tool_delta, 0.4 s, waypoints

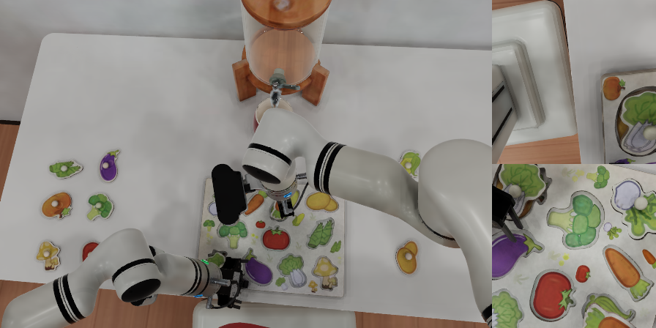R 36 787 157, 9 100 1, -19 1 98, 13. L -50 820 -7, 39 92 -7, 18 -1 98, 0. Camera 836, -5 96 28, 100 5 0

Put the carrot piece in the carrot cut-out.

R517502498491498411487 L500500500
